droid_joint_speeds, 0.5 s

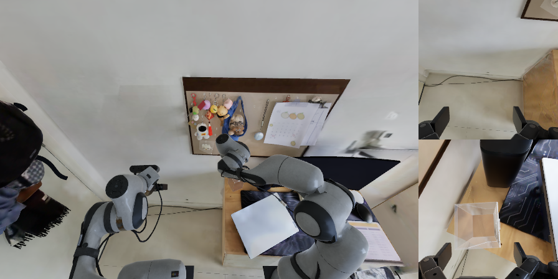R joints -12 15 45 -108 -30 112 115, 545 -76 242, 11 -29 -95, -94 -35 0, 90. L joints 4 -63 7 -159 3 123 6, 346 363 388, 47 -1 -88, 2 -100 2, 89. Camera -63 75 1153, 70 1 -71, 0 -100 -2

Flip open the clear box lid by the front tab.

[-0.31, -0.83, -0.08, -0.62, 0.61, 0.43, -0.64, 0.00, -0.07, 0.06, -0.55, -0.06, -0.24, 0.14, -0.71, 0.13]
